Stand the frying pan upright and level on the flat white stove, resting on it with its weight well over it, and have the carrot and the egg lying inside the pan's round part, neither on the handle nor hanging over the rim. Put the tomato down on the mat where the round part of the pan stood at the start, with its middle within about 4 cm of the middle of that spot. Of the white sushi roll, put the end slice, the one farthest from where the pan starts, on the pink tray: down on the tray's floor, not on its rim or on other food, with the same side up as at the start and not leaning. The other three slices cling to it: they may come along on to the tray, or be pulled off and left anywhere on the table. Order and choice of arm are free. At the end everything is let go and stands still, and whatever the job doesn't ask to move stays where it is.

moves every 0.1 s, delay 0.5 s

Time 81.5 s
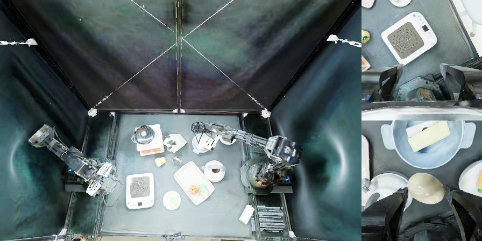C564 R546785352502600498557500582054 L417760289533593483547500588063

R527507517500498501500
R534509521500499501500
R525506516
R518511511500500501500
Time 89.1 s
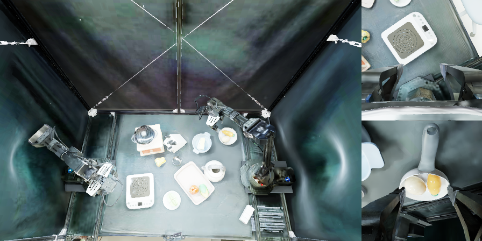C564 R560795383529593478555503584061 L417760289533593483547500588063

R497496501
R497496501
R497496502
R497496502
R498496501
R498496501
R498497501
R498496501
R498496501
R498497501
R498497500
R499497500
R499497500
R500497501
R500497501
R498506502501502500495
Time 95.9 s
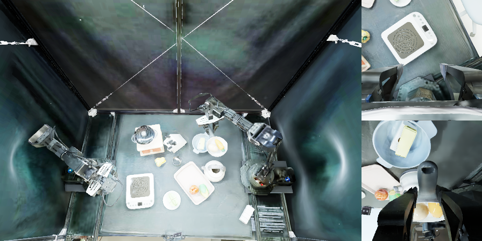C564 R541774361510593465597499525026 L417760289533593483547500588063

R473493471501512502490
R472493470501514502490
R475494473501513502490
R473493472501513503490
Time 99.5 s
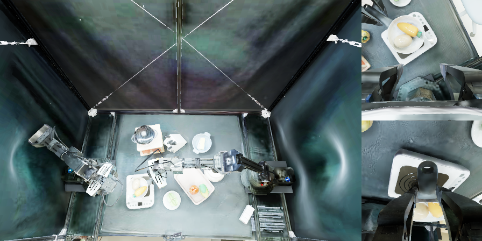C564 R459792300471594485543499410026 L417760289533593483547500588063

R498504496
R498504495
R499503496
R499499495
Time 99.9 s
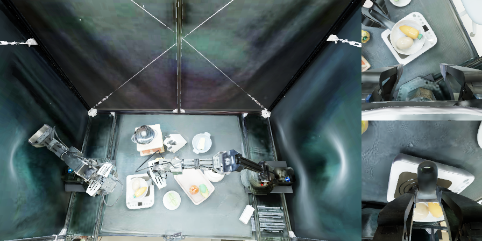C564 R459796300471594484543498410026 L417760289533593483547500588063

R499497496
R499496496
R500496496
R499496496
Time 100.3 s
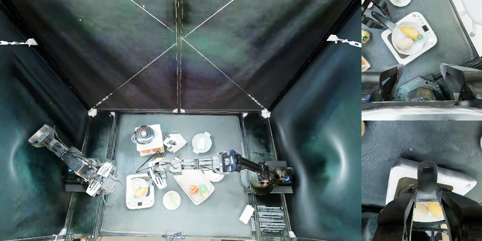C564 R459799300470594484543499410026 L417760289533593483547500588063

R499496496
R499496496
R499496496
R499496496
R499496496
R499496496
R499496496
R499496496
R499496496
R499496496
R499496497
R499496496
R499496497
R499496497
R499496498
R499496498
R499496499
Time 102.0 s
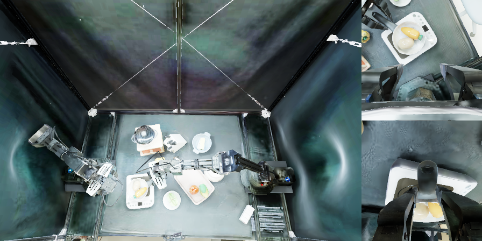C564 R459799300470594484544499410026 L417760289533593483547500588063

R499496498
R499497499
R499497500
R499497501
R499497501
R499496501500500500530
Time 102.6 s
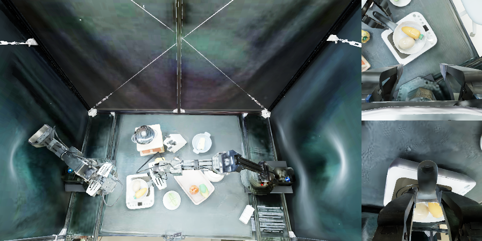C564 R459799299470594484544499410026 L417760289533593483547500588063

R500498501500500500530
R498496501500500501525
R498498501500500501506
R498498501
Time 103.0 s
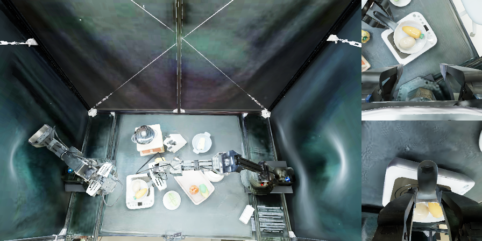C564 R459799299470594484544499410026 L417760289533593483547500588063

R498498501
R498498501
R500482501
R502467501
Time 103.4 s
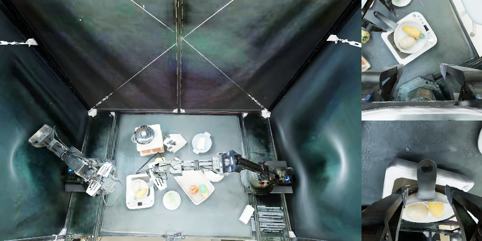C564 R459799299471594484545498410055 L417760289533593483547500588063

R515462499501499499500
R526462497503498498500
R533470495503497497500
R539483493503496495500
R542490495503496494500
R544495495504496494500
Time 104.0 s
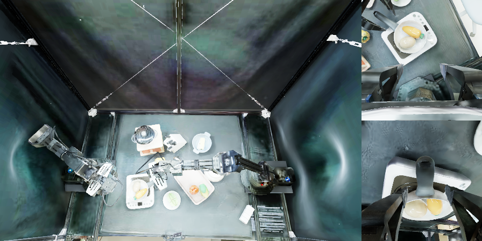C564 R461794299472595484546498411055 L417760289533593483547500588063

R544498495504496494500
R545501494504495493500
R545502495504495493500
R544503495505495494500
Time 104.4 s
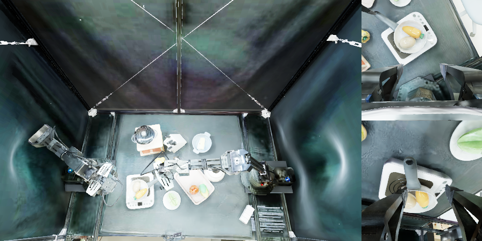C564 R473787297478597486549499413055 L417760289533593483547500588063

R545504495505495494500
R545505496504495494500
R543506496504496494500
R539507497504496494500
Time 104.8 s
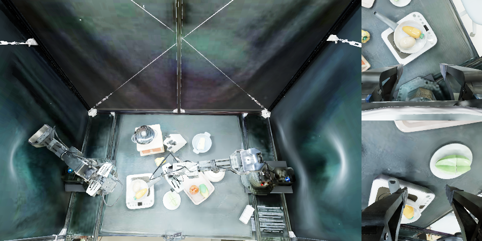C564 R488787294486598490554499416055 L417760289533593483547500588063

R534507497504497495500
R529507498504498495500
R521506499503499496500
R517508500502499497500
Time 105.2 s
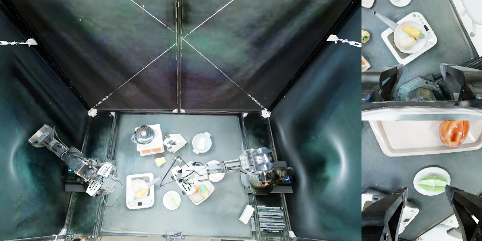C564 R502787292493600494559499419055 L417760289533593483547500588063

R515510501501500497500
R513510501
R512509501502500498500
R512509500
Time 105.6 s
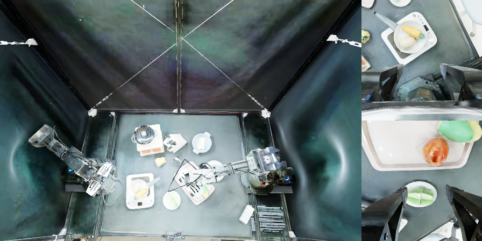C564 R511788291497600497562500422055 L417760289533593483547500588063

R512509500
R511508500501500498500
R509507501
R507506501
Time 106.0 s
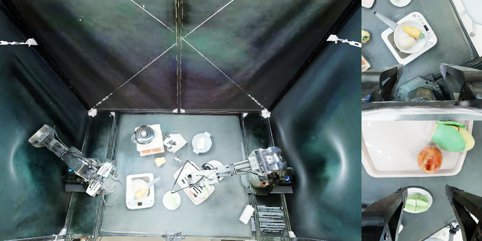C564 R514790290499600498563499422055 L417760289533593483547500588063

R505505502
R505505502
R504504502
R505504502
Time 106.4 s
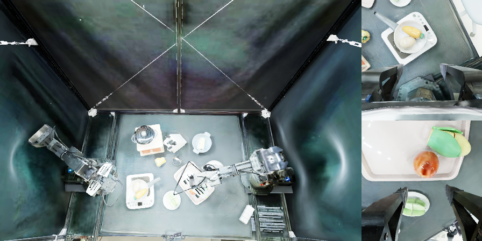C564 R517792290499600499564500423055 L417760289533593483547500588063

R504504502
R504504502
R504504502
R504505502
R504504502
R504504502
R502502501
R501502501
hold
R501502501
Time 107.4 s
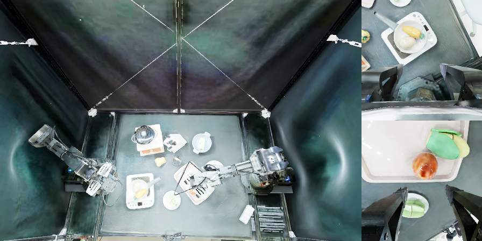C564 R518792290500600499563500423055 L417760289533593483547500588063

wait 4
R501511501500500499508
R501521501500500499508
R501527501500500499505
R500527501
R500523501
R501519501
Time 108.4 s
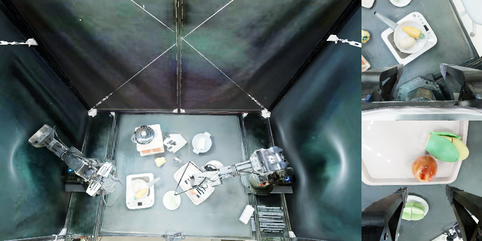C564 R518793290500600499563499423058 L417760289533593483547500588063

R501515501
R501513501
R501512501
R500512501
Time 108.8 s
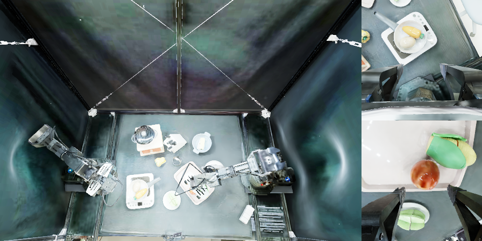C564 R518801290500600499563500423062 L417760289533593483547500588063

R500512502
R501513501
R502509501
R501506501
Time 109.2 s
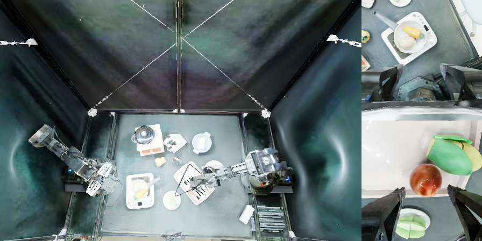C564 R518805290500600499563499423062 L417760289533593483547500588063

R501504502
R501504502
R501504501
R501504502
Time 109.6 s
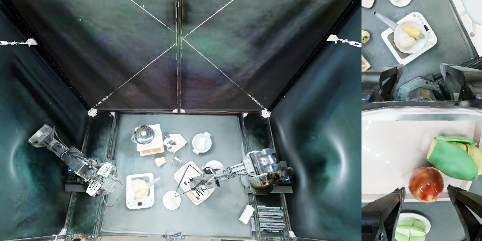C564 R518807290500600499563500422062 L417760289533593483547500588063

R501503501
R501503501
R501503501
R501503501
R501503501
R501502502
R501502501
R500502501
R500502501
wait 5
R500499501500500500495
R500500501500500500495
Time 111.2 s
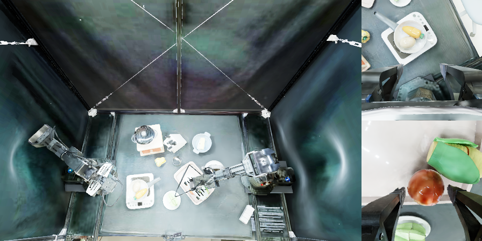C564 R518809290501600499563499423062 L417760289533593483547500588063

R500500501500500500492
R500499500500500500492
R500500501500500500492
R499500500500500500492
R500500500500500500495
R499499501500500500495
R500486501500500500506
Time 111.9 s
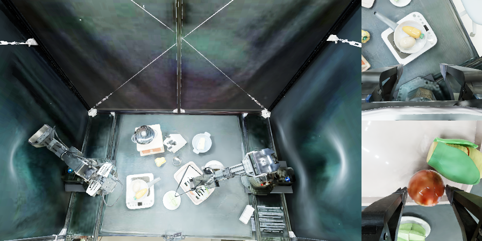C564 R518809290501600499563499423053 L417760289533593483547500588063

R500473500
R498451501500494501500
R494435501499488503500
R497429511499483504500
